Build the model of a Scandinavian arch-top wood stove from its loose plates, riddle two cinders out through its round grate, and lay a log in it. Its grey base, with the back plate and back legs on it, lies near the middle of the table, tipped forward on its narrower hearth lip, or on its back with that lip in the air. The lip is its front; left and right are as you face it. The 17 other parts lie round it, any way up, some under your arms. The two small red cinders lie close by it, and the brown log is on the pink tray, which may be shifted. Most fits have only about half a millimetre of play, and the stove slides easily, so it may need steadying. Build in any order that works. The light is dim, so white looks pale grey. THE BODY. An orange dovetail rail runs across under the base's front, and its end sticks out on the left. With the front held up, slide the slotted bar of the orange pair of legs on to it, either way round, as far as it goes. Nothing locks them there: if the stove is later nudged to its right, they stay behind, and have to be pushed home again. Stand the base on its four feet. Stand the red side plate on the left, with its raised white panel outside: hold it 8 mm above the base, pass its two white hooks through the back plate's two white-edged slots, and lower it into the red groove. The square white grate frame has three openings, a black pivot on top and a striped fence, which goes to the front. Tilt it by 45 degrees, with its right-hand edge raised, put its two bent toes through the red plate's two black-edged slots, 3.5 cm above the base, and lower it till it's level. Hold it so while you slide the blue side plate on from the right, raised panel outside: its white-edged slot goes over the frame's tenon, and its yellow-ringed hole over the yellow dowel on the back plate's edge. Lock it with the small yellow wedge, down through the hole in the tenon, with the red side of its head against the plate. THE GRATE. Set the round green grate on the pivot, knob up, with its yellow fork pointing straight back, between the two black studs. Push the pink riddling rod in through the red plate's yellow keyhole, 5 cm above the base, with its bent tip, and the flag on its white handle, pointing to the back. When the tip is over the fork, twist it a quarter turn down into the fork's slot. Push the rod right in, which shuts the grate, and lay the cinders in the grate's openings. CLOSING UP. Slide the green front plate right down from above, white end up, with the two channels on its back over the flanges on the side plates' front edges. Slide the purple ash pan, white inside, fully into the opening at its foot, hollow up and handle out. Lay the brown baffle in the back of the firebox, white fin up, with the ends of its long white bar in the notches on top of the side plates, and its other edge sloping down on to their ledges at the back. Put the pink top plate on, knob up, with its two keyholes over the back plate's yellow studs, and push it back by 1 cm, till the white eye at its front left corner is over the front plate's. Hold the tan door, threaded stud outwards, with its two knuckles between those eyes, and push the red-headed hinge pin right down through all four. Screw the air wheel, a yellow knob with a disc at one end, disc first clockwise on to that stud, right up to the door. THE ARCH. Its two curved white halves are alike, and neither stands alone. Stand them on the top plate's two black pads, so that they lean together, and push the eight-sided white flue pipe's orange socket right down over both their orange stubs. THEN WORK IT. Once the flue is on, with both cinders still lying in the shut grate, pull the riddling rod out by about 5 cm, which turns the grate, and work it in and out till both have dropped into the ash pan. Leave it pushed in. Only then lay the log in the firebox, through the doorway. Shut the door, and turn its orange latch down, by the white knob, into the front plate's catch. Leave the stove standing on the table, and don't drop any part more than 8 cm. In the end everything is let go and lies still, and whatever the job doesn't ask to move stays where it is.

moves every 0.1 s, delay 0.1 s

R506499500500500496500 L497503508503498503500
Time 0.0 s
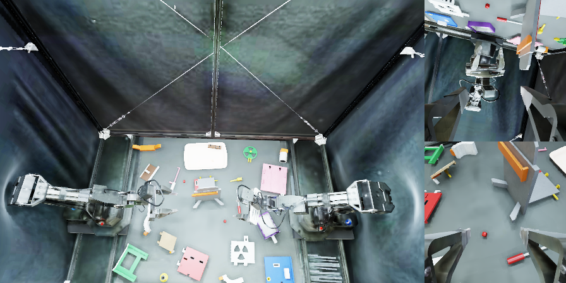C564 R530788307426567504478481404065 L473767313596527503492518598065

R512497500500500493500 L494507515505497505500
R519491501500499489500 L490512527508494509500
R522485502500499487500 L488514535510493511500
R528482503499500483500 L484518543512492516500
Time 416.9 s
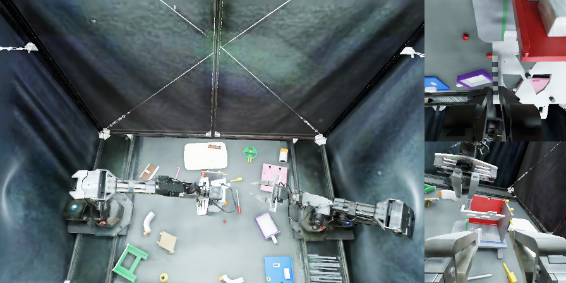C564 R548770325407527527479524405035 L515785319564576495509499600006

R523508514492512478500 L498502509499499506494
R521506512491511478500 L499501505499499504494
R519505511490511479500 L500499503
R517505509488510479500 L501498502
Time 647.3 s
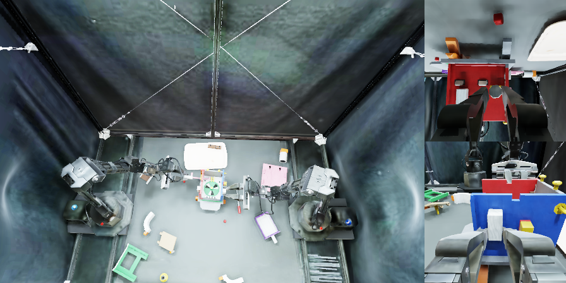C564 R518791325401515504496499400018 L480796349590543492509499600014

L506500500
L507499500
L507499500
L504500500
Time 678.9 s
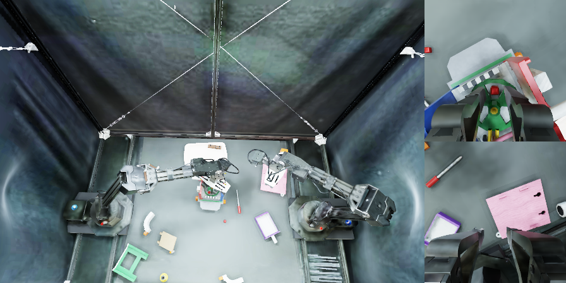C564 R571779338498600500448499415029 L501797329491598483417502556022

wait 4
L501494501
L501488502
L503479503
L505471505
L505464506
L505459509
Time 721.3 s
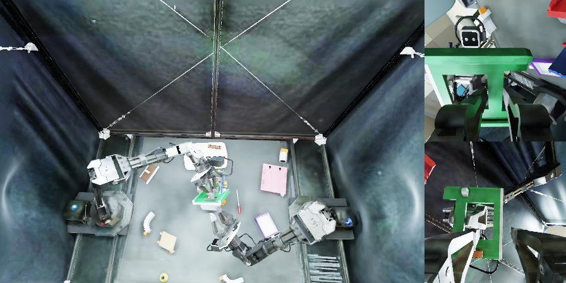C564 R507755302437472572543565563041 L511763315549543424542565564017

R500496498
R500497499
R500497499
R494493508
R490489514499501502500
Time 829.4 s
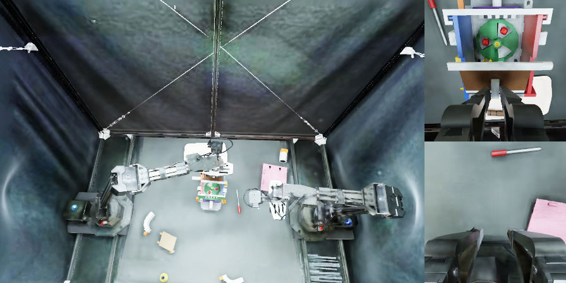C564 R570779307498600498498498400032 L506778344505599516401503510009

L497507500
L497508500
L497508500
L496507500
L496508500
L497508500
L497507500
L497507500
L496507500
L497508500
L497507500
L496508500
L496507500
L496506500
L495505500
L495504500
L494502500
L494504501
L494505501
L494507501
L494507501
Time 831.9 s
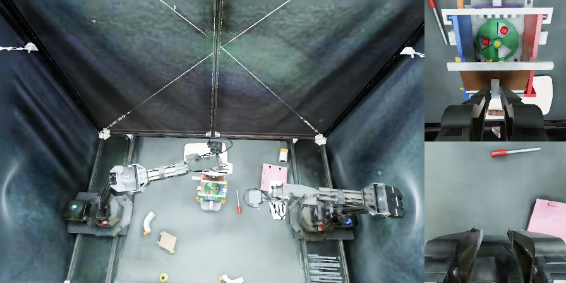C564 R570779307498600498498498400032 L506778344506598516401504510009

L498511500
L499511500
L499511500
L499510500
L498510500
L498509500
L499510500
L498509500
L498509500
L498509500
L498509500
L498509500
L498509500
L498509500
L498508500
L498508501
L497508502
L497508502
L496509503
L496508503
L496508504
L496508503
L496508503
L496508503
L496508503
L496507503
L497507503
L497507503
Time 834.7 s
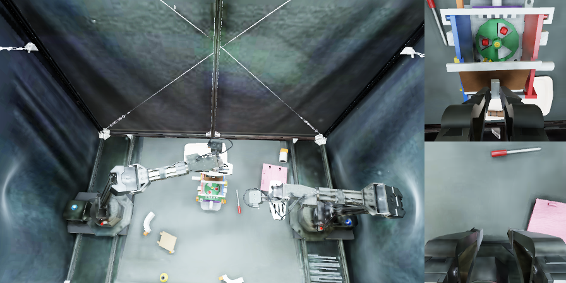C564 R570779307498600498498498400032 L506779344505599516401503510009

L496507503
L497507503
L496507503
L496507503
L497506503
L497506503
L497506503
L497503503
L496501503
L496499502
L497497502
L498494502
L499491502
L501489500
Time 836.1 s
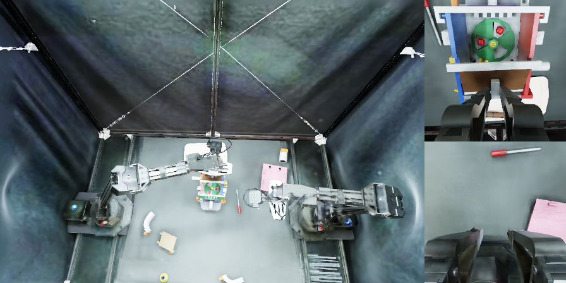C564 R570779307498600498498498400032 L504779345502599516400500509009

L502491499
L502493499
L502492500
L502493499
L502493499
L502493500
L502493499
L502493499
L502493499
L502493499
L502493499
L502493500
L502495499
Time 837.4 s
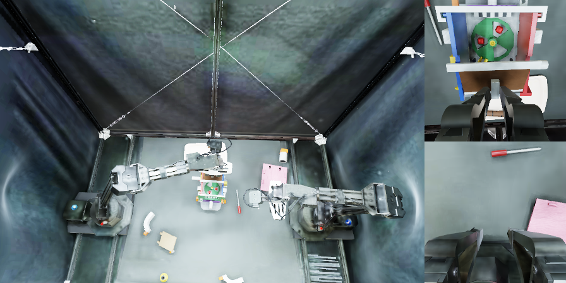C564 R570779307498600498498498400032 L504778345502599516400500509009

L502494499
L502494500
L502494499
L503496499501500499491
L503499499503500500491
L502502499504500500491
L500503498504500499491
L500505498504501499491
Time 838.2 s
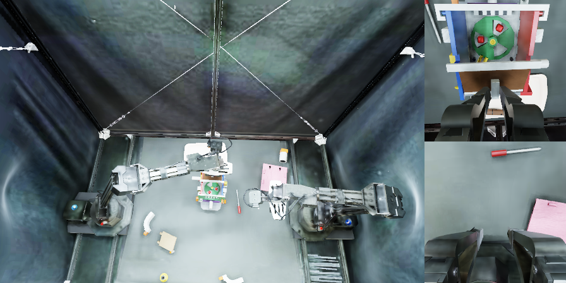C564 R570779307498600498498498400032 L505780345501598518400499509009

L499503498504501499491
L499501498504500499491
L499500499504500499491
L499497499503500499491
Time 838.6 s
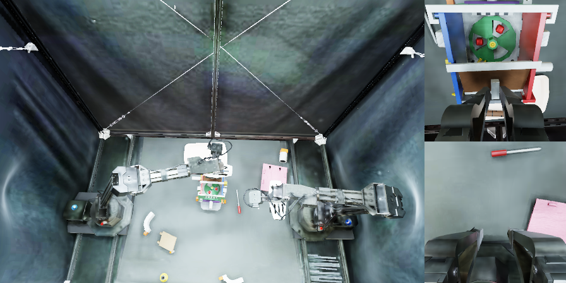C564 R570779307498600498498498400032 L505782345501598521400499509009

L499497499
L500495498501501498491
L501493499
L501493499
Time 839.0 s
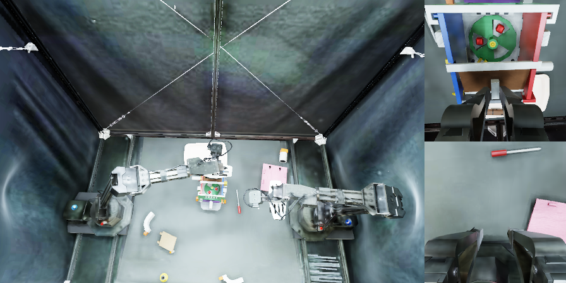C564 R570779307498600498498498400032 L505783345502597522400499510009

L501493498
L501493498
L501493499
L501494499
L501494499
L501494499
L501493499
L501494499
L501494499
L501496499
L500498500
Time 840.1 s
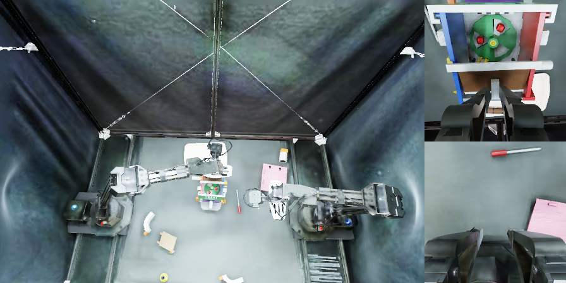C564 R570779307498600498498498400032 L505781345502597523400500510009

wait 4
L499504499
L499509499500500502491
L498509500
L498510499
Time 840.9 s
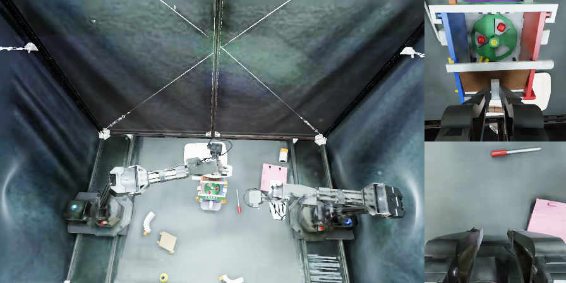C564 R570779307498600498498498400032 L505781345503597523401501510009

L498511500499499502491
L498512502
L497514503497499502491
L499513502496499502491
L500512503496499502491
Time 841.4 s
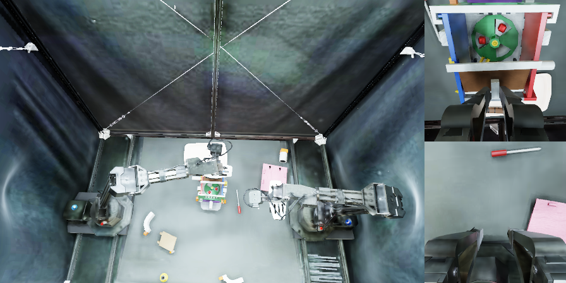C564 R570779307498600498498498400032 L505782345504597522401502510009

L500513502496500502491
L500512502496500502491
L500512502497499502491
L500511502
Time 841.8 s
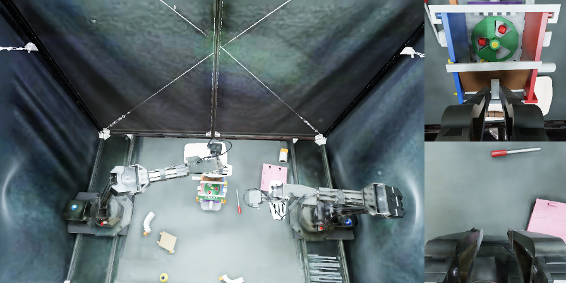C564 R570779307498600498498498400032 L505783345504598519400502510009

L500509501499500501491
L501506498
L500507499
L500507499
L500507499
L500507499
L500506499
L500506499
L500506499
L500504499
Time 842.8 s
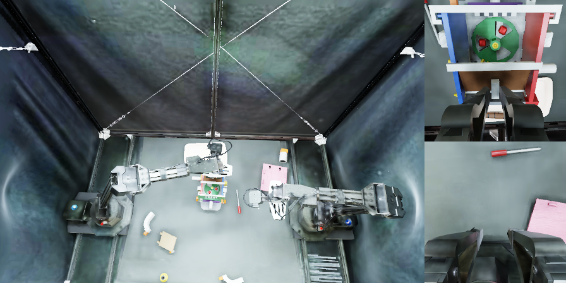C564 R570779307498600498498498400032 L505783345503598519400502510009

L500503500
L500502500
L500502500
L500502500
L499502500
L499502500
L500502500
L500502500
L499502500
L499502500
L500502500500500501514
L499502500499500500512
L500501500500500500508
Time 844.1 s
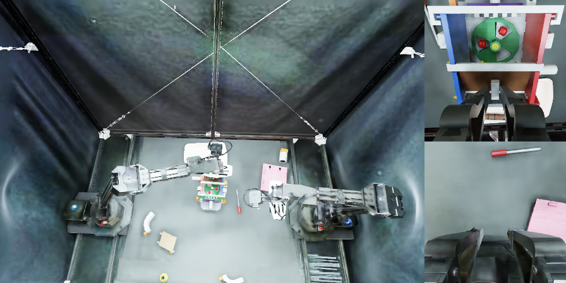C564 R570779307498600498498498400032 L506784345503598518400501510015

L500498501
L499499501
L499499501
L499499501
L499498502
L499498502
L499498501
L498499501
L499498501
L499498501
L499498501
L498499501
L499498501
L499498501
L498499501
L499498501
R501503502503501499533 L499490500
R501506505507502499533 L500482499501500499500
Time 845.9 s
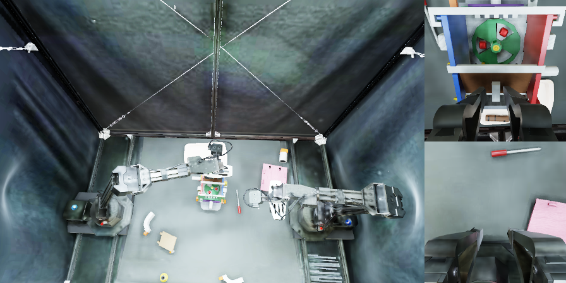C564 R570779308498600499497499400045 L506784344503598518400501510020

R503511508512503497520 L500474497
R505516511516504496500 L500470496
R506519515520505495500 L485471496500507498500
R506521518523506495500 L470474495499514499500
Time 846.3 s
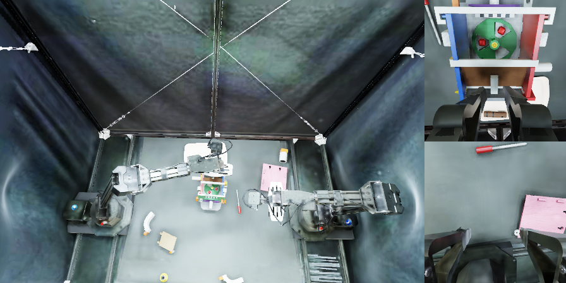C564 R571784312502599517491517402064 L504779344502598518401500512020

R507522519525506494500 L454481496497519499500
R507522519526505494500 L445489498496521501500
R507522519526505494500 L440494501496521501500
R507521520526505494500 L440495501496522502500
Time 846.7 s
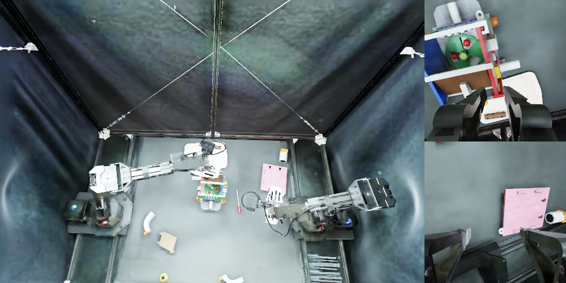C564 R573792318512589545484546413064 L487775343505599512407500538020

R508521520526505493500 L440497499496522502500
R508520520526505493500 L440498498496522502500
R509519520526506493500 L440499499496522502500
R509518521526506493500 L440500499496522502500
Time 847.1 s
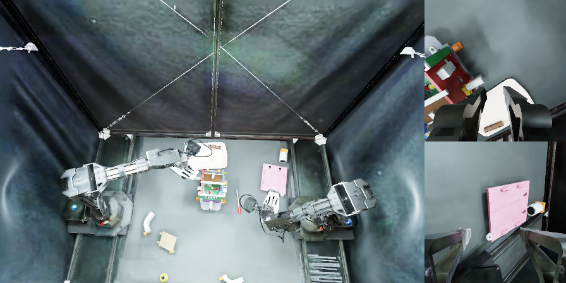C564 R575800325522570568481571432064 L466773344505600507423500564020

R508516518523505494500 L443501499496521503500
R508513515520504495500 L445502498496521503500
R506508512516503496500 L456504497496518503500
R504506510514502497500 L466505498496515503500
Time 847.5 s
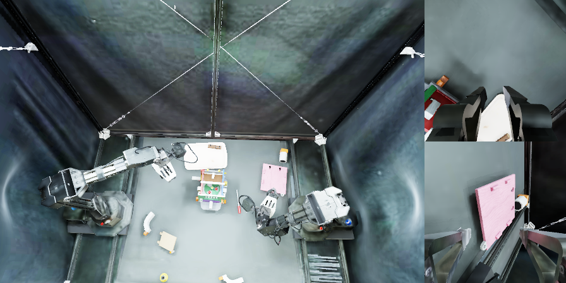C564 R578806331531550581483586453064 L448773345504600502444500583020

R502504508511501498500 L471508498497511502500
R501502506508501499500 L472511498497507502500
R501499504505501500500 L480514498498503501500
R501497503503500500500 L488516498
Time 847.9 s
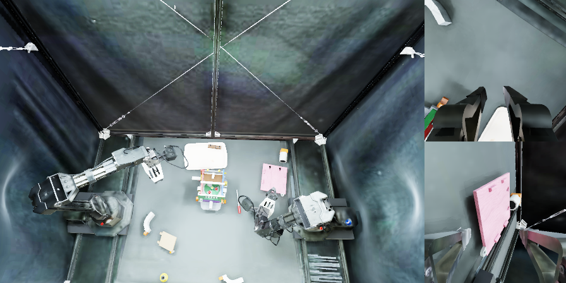C564 R578808333533543584484590461064 L440775345502600500453501588020

R501497502 L495512498
R501497502 L497507498
R501497502 L498504499
R501497502 L499504499
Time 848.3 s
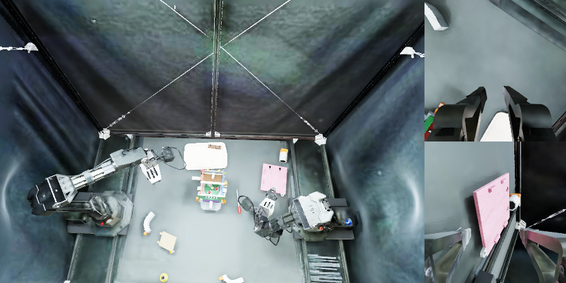C564 R578808333533542585484591461064 L438777345502600500454501589020

R501497502 L499504499
R501497501 L499504499
R502498501 L499504499
R502498501 L498504498
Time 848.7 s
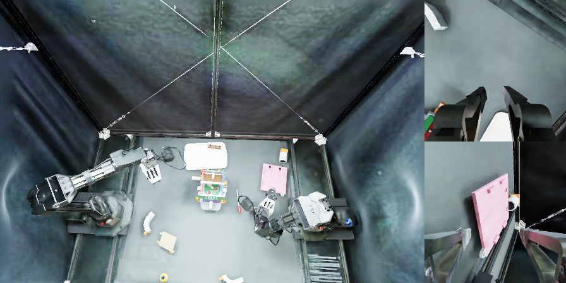C564 R578808334533541585484591462064 L438778345502600500453501589020

R501499501 L499504499
R502498501 L499503499
R501499501 L498503499
R502499501 L499503499
R502499501 L499503499
R502499501 L499503499
R502499501 L499503499
R505502504 L499503499
R508506508501501499500 L499503499
R509507510 L499503499
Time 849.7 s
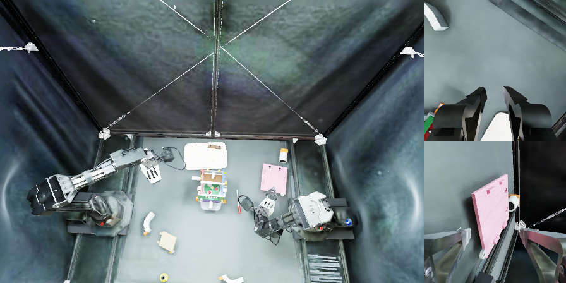C564 R578809334532541585484591462064 L438778345502600500453501588020

R508507511 L499503499
R507504511 L499502500
R507501511
R507500511
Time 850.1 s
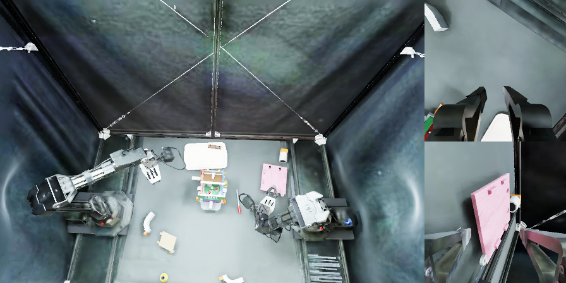C564 R580810337533541585484591463064 L438778344502600499453502588020

R507500511
R506500509
R506499508
R506499508
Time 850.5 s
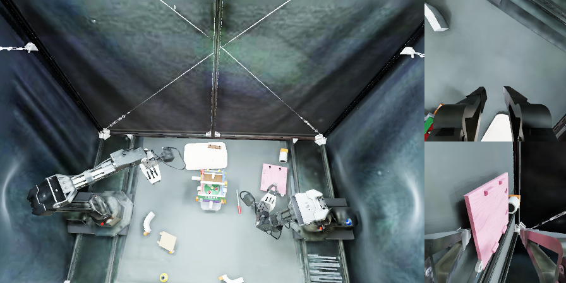C564 R581810340533540586485592463064 L438778344502600499453502588020

R506499508
R504499505
R503499503
R501499502
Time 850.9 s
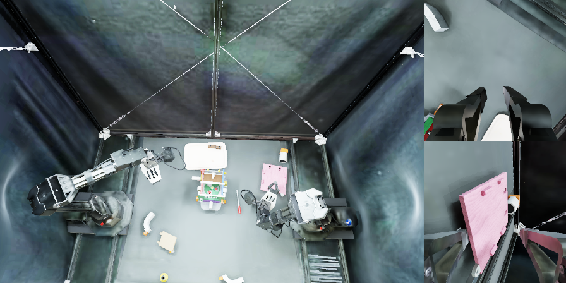C564 R582811342533540586485592463064 L438778344502600499453502588020

R499499501
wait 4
R502497501500501501460
R504494502499500500460
R504492502499500500460
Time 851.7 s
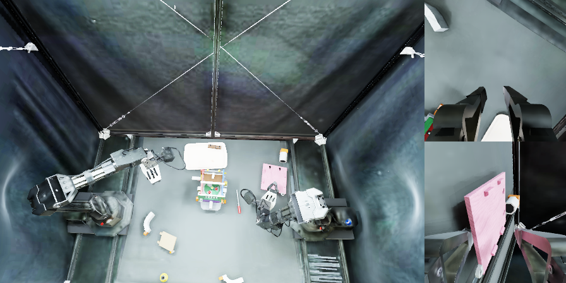C564 R582810342533541585484591463032 L438778344501600499453502588020

R504492502500500500469
R505493502500500499481
R504493502500500499495
R504493502500500499495
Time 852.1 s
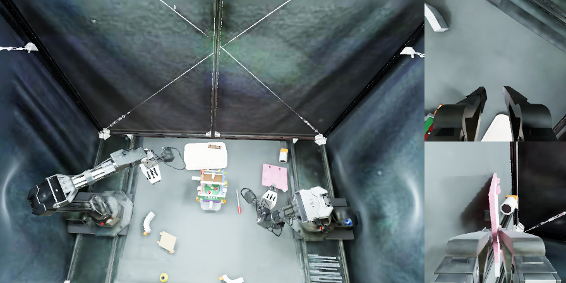C564 R582808343533541585484591462006 L438778344501600499453502588020

R504492502500500500495
R504495501
R503496501
R504498501
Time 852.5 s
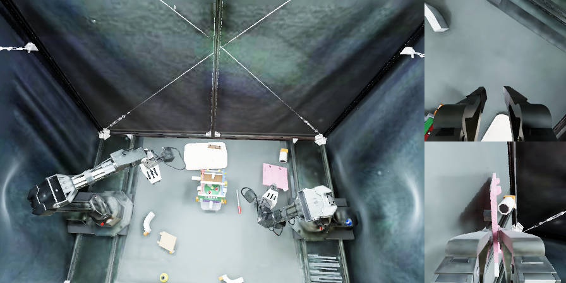C564 R582806343532541585484591462005 L438778344501600499453502588020

R503498501
R501499500
R499500500501501500495
hold
hold
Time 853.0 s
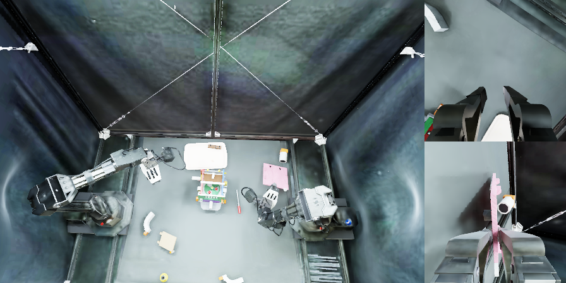C564 R582806343533541585484591462005 L438778344501600499453502588020

hold
hold
hold
hold
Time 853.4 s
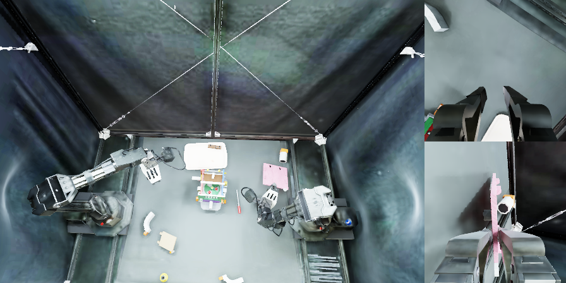C564 R582806343533541585484591463005 L438778344501600499453502588020

hold
hold
R501492500 L503499498503500498524
R501485500 L507497498507501496524
R501469501 L511495496511501493513
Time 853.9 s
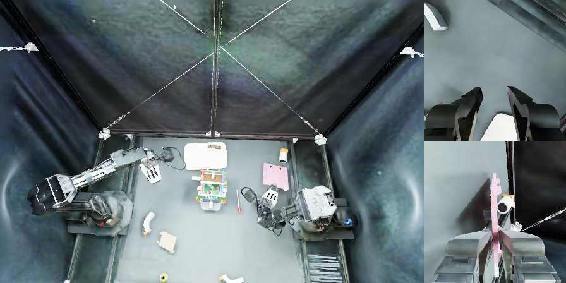C564 R582804343534540585484592463005 L439778345503600502453500588042

R500457501 L514494494514502490500
R500439500 L518492492516503486500
R500427500 L520490492518503484500
R499422499 L523488491517503481500
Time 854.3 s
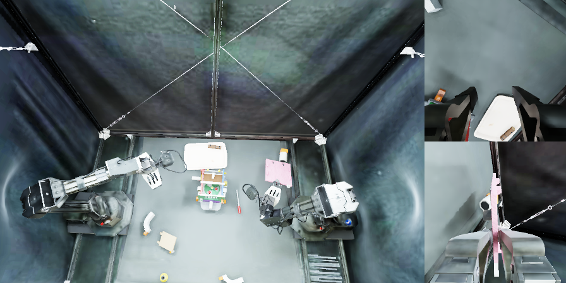C564 R582789343534540585486592462005 L443776343515597517453492588043

R498422499 L524489490516504480500
R491435496500498500495 L525488490514504478500
R483447493499496499495 L526488490512504477500
R481466492496490493495 L527486490509504476500
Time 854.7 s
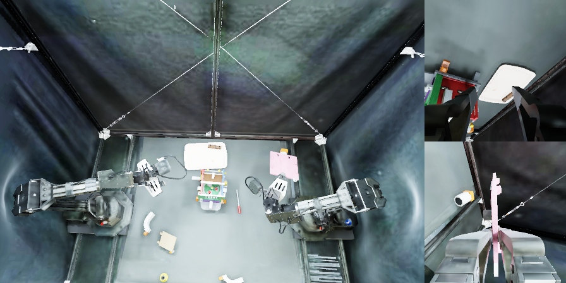C564 R581763342535541584488591461005 L453771340542584535452488587043

R482478493494484487495 L528487489507505475500
R483485493494481484495 L530485487504506474500
R483488493494481484495 L531485486502506475500
R481490492494480483495 L533484485499506475500
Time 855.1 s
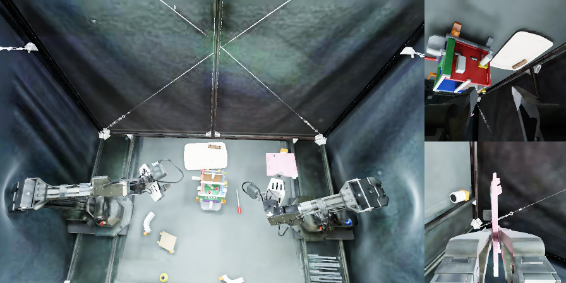C564 R577758339528542587515587453005 L464766337567564537452499588043

R480491492494480483495 L534485483497508476500
R479492492494481483495 L535483482495509478500
R478493491494481483495 L536484482492510479500
R477495490495481482495 L536484483489512482500
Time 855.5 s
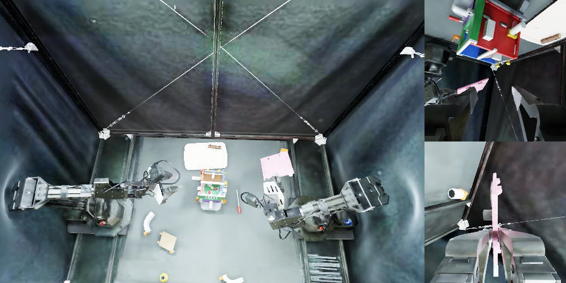C564 R572756337520544588545575452005 L477759331586543526462520590043

R476496489496481481495 L536485483488513485500
R475497489496481481495 L532485485487512488500
R475498488497481481495 L528483488487511490500
R474498488497481480495 L523485490490509494500
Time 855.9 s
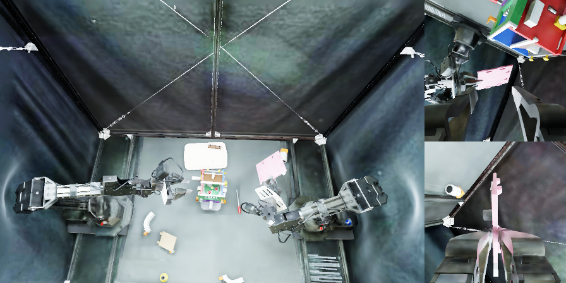C564 R568756334513545588568560459005 L487756326594533510477538590043

R474498488497481480495 L519487492493509496500
R474498488498481480495 L515490494495507497500
R473497487498481480495 L512491496496505498500
R474497487499481480495 L508492499498503498500
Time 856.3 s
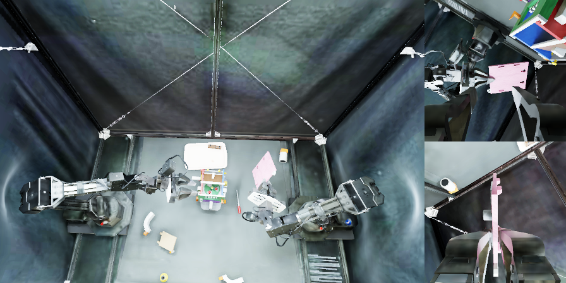C564 R562756331507546588589537473005 L493754323595530498487547587043

R474498487499481480495 L505493499
R481498490499487488495 L503495501
R488497493500493495495 L502495501
R493497496500496499495 L503495501
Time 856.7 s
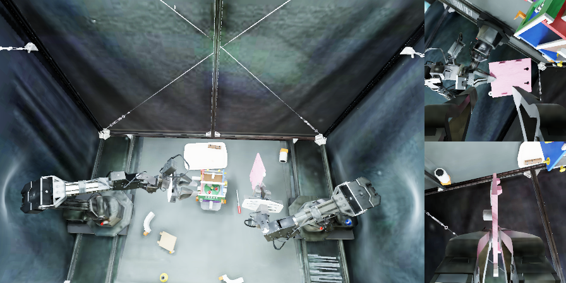C564 R556755328503547588598517488005 L494753322596529495490549587043

R494497496500496500495 L502495501
R494496496500496500495 L502495501
R494497496500497500495 L502495502
R495497497500497500495 L502495501
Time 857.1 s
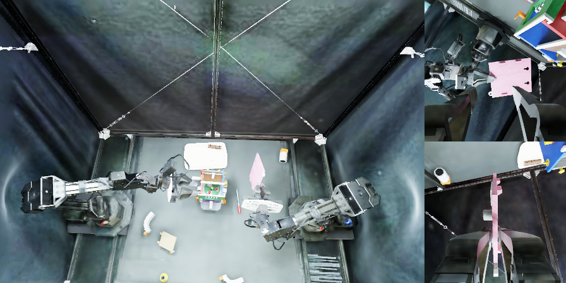C564 R556755328503547588598517488005 L494753322596529495490549587043

R495497497500497500495 L502494501
R495497497500497500495 L502494501
R495497497500497500495 L502494501
R494497496500497500495 L502494501
R494497496500497500495 L502495501
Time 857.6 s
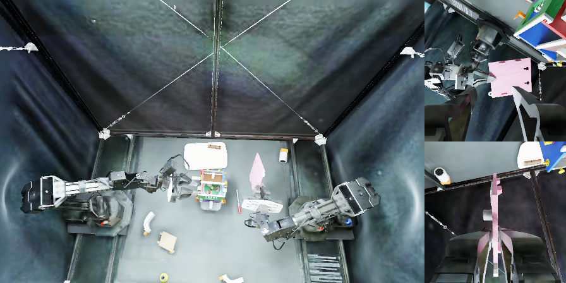C564 R556755328503547588598517488005 L494753322596529495490548587043

R495497497500497500495 L503495501
R495498497500497500495 L502495501
R495497497500497500495 L502494501
R495498497500497500495 L502494501
R488498493500491492495 L502494501
R481497490500485484495 L502495501
R476497487500482481495 L502495501
R474497486500481480495 L502494501
R474497486501481480495 L502494501
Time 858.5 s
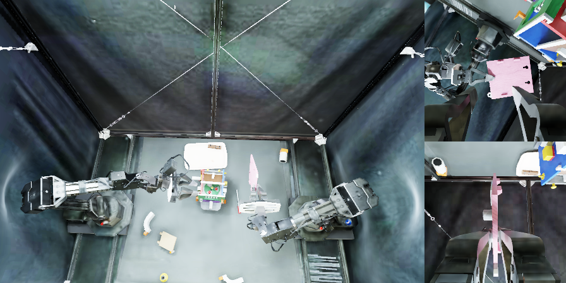C564 R551755326499548588600494505005 L494753322596529495490548587043

R474497486501481480495 L503495501
R474497486501481480495 L502494501
R474497485502480479495 L502495501
R475496485502480479495 L502494501
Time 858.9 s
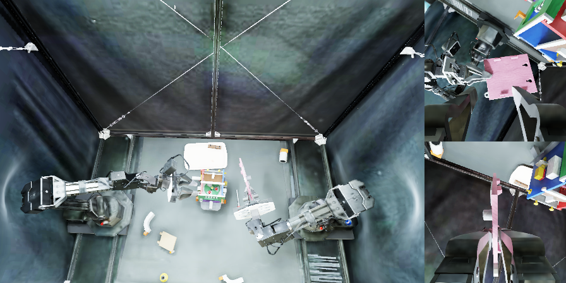C564 R545754324494548587593471522005 L494753322596529495490549587043

R474496485502480480495 L503495501
R474496485503481480495 L502494501
R474496485503481480495 L502494501
R474496485504481480495 L502494501
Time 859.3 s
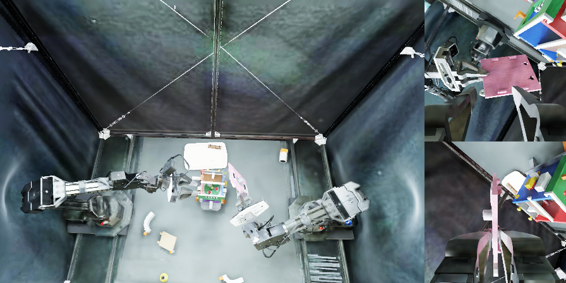C564 R537754321489549586572445541005 L494753322596529495490549587043

R474497485504480480495 L502494501
R476496485504480481495 L502494501
R477496485505480481495 L502495501
R478496485505480480495 L502495501
